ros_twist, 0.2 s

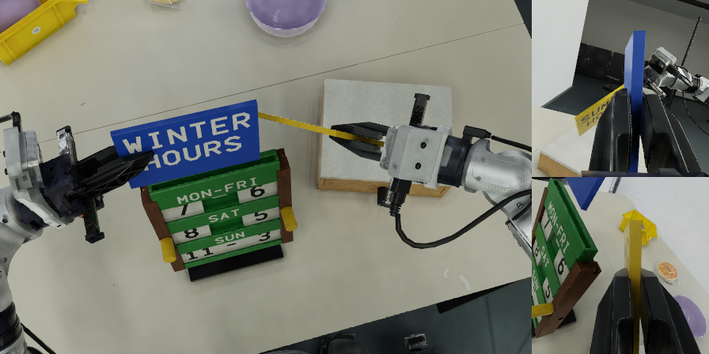R 305 -131 308, 56 79 -26, 81 -44 40, 6. L 316 74 356, 9 -95 30, -97 -2 23, 6. Camera 77 9 939, 30 -8 -95, -24 -97 0

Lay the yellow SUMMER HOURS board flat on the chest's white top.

right_twist: {linear: {x: -0.017, y: -0.015, z: -0.052}, angular: {x: -0.23, y: -0.25, z: -0.13}}
right_gripper: {position: 0.000}
left_twist: {linear: {x: 0.029, y: -0.024, z: -0.039}, angular: {x: 0.03, y: -0.01, z: 0.02}}
left_gripper: {position: 0.000}
